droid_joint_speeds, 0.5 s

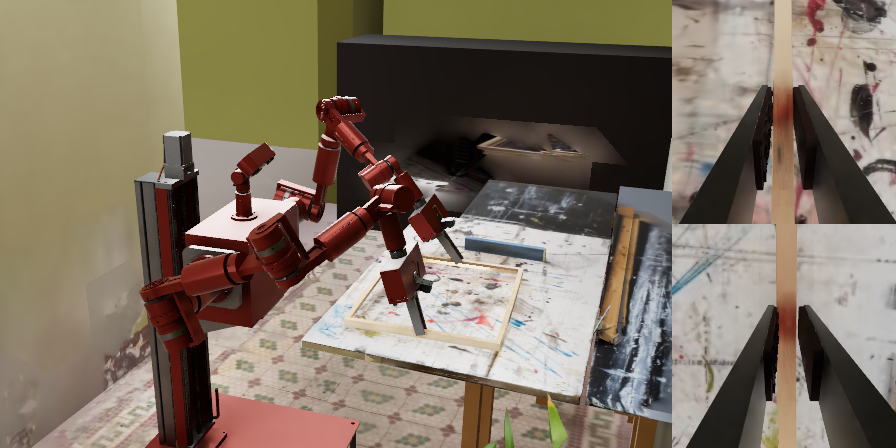R joints 23 85 13 -53 85 104 48, 554 -189 36, 31 -1 -95, -1 -100 0, 11. L joints -78 92 61 -107 -141 32 -55, 560 228 37, 61 -1 -79, -2 -100 0, 11. Torso joints 360. Base. Head 5 45. Camera 848 -1619 804, -30 89 -34, 95 32 0

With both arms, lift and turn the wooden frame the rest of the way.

[-0.02, -0.01, -0.01, -0.02, 0.00, -0.02, -0.01, 1.00, -0.01, 0.03, 0.02, -0.05, 0.00, -0.05, -0.03, 1.00, 0.000, 0.000, 0.000, 0.000, 0.00, 0.00]
